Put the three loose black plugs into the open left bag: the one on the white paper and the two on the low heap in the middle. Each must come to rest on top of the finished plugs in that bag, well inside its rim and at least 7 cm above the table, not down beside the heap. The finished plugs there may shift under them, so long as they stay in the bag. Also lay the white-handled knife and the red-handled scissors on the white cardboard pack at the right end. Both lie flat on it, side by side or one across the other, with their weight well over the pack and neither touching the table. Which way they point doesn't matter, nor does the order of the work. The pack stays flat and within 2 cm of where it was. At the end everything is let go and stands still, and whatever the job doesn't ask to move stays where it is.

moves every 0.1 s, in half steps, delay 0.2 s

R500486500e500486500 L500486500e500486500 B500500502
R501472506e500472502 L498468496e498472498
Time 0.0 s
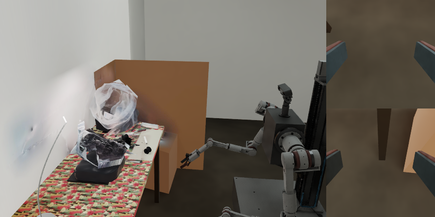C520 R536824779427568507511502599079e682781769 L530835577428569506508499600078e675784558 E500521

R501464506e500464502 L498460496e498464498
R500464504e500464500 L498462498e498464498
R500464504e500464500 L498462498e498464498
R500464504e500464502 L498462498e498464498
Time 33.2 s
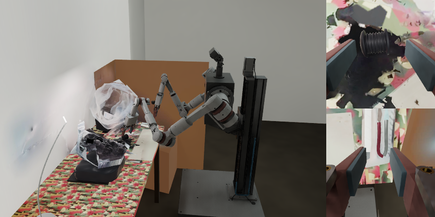C520 R483715789476597506521500598029e543711803 L432725724471590532573499568060e496682626 E500546

L493520509
L496512502500500500460
L500504500500502500460
L502500500500502500460
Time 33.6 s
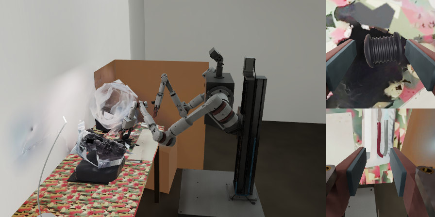C520 R483715789476597506521500598029e543711803 L429731725471590532573499569055e496682627 E500546

L500500500500500500466
L500500500500500498466
L500500500500500498466
hold
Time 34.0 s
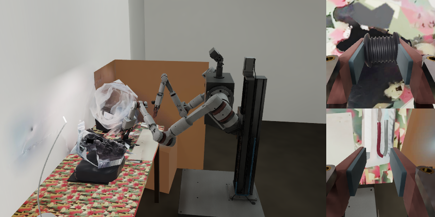C520 R483715789476597506521500598029e543711803 L429731725471590532573500568034e496682627 E500546

hold
L501478492
L504458483
L501442454500502502468
L497434424500502502468
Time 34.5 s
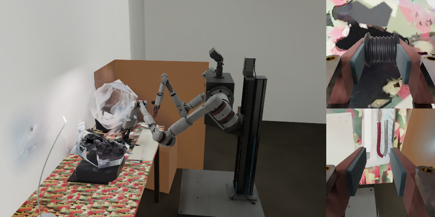C520 R483715789476597506521500598029e543711803 L431729725472590532574499568032e496682625 E500546

L491438406502502500468
L490440400502504500490
L490444396
L490448394500504502490
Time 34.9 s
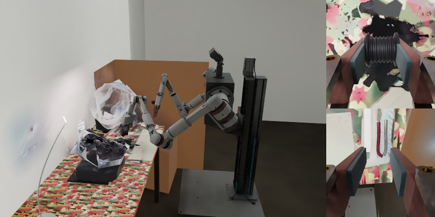C520 R483715789476597506521500598029e543711803 L431715709473590533575499566032e493681614 E500546

L489452392
L489454391500504500490e500494432
L489458391e504494431
L489462392500504500490
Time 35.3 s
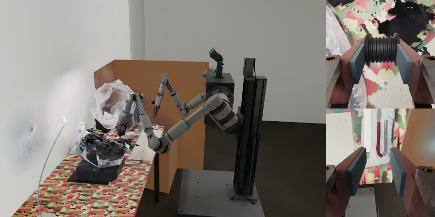C520 R483715789476597506521500598029e543711803 L429703683473590534578499562032e491679595 E500546

L489470389
L489474387500502502490
L491498406
L493520424500500500490
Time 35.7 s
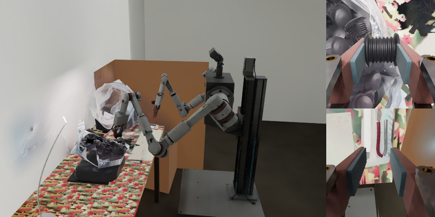C520 R483715789476597506521500598029e543711803 L427697662474590535580500560032e492678581 E500546

L496528452
L497526476
L499524490
L500522496
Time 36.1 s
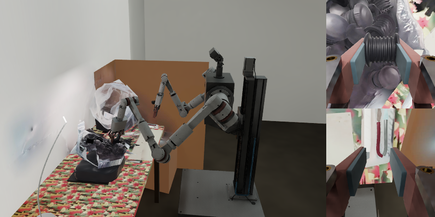C520 R483715789476597506521500598029e543711803 L426702648474590535580500559032e497680570 E500546

L500512498502502500522
L500504500502502500522
L500500498500500498519
L500498500500500498505
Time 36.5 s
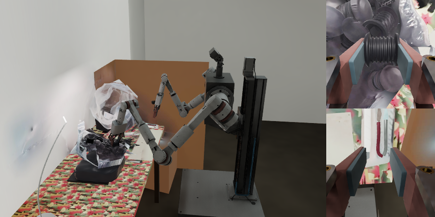C520 R483715789476597506521500598029e543711803 L426705647474590536581500559041e498682569 E500546

Le501506508
hold
hold
hold
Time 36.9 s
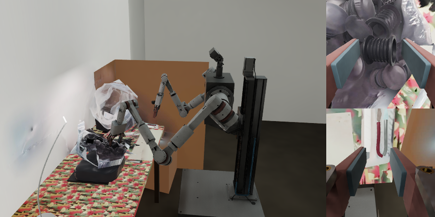C520 R483715789476597506521500598029e543711803 L425704646474590535580500559052e498682569 E500546

L503476494
L507454491
L509432493509486511500
L513422494518474520500
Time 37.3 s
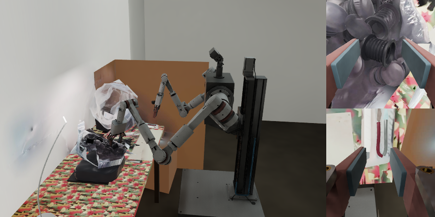C520 R483715789476597506521500598029e543711803 L426702646475590535581499559052e498682569 E500546

L518434498521470522500
L519442504523468523500
L521458508516478518500
L515468506509486507500
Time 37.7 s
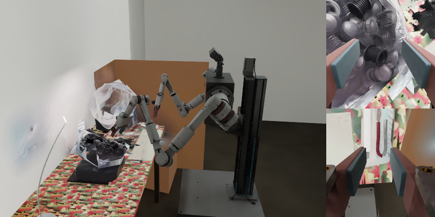C520 R483715789476597506522500598029e543711803 L429686646455580540567500574052e501685568 E500546

L508484503505492505500
Re466514500 L504496502e484564605
Re478512499 L502502504505498505500e493554581
L506502513508500501500e498506496
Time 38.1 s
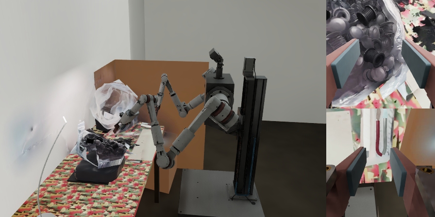C520 R484715789476597506522499598029e541712803 L431680645446575539560501580052e502691572 E500546

R500494498e502492498 Le504486465
R500486500e512480499 L498502496e516486484
R500484500e524472499 Le524480483
R504480500e524468499 Le526476481
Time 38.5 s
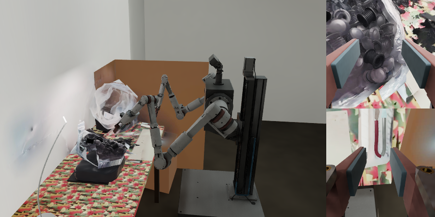C520 R483717790475597506522500598029e536716804 L431681646446573541560500580052e498699583 E500546

R502482500e524470499 L500496498e522474481
R500488500e530474498 L500496500e522474481
R500494500e534478498 Le524476481
Re536480500 Le524476481
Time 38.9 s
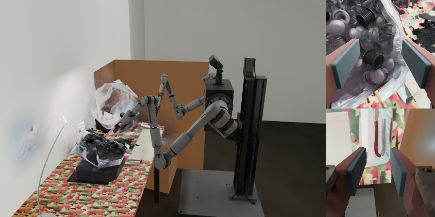C520 R483716790476597506522499598029e535715804 L431681646446573541560500580052e498700583 E500546

Re536480500 Le524476479
Re538482499 Le524476479
Re538482499 Le524476481
Re538482499 Le524476479
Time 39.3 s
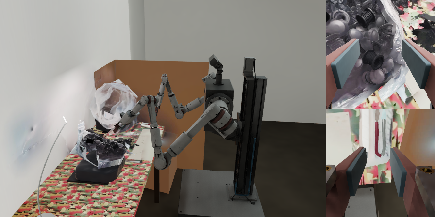C520 R483715790476597506522499598029e535715803 L431681646446573541560500580052e498700583 E500546

Re538482499 Le524476479
Re538482499 Le524476479
Re538482499 Le524476479
Re538484497 Le524476481
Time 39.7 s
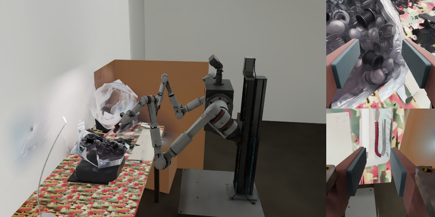C520 R483715790476597506522499598029e535715803 L431681646446573541560500580052e498700583 E500546

Re538484497 Le524476481
Re538482499 Le524476479
Re538482499 Le524476479
Re538484499 Le524476481
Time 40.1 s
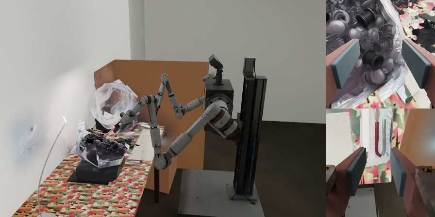C520 R483715790476597506522500598029e535715803 L431681646446573541560500580052e498700583 E500546

Re538482499 Le524476481
Re538482499 Le524476479
done
